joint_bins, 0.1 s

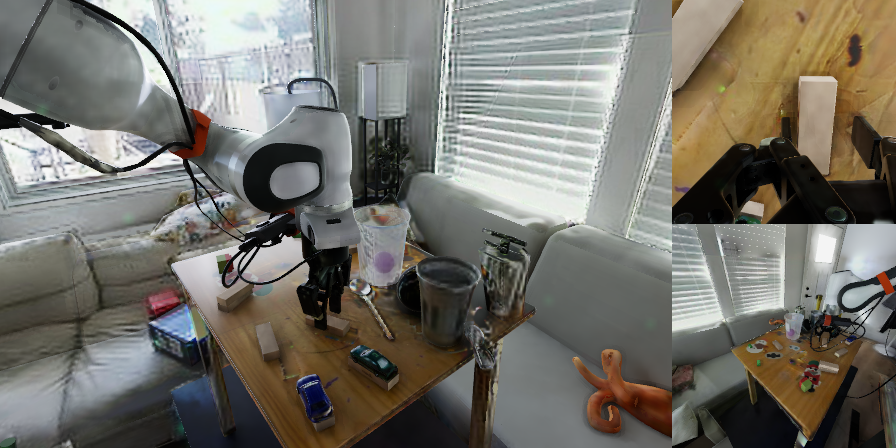R joints -17 -9 11 -135 1 127 66, 478 -47 21, -1 1 -100, 95 30 0, 49. Camera 127 -451 416, 63 67 -39, 72 -70 -4

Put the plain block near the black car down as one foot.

128 128 128 128 128 128 128 140
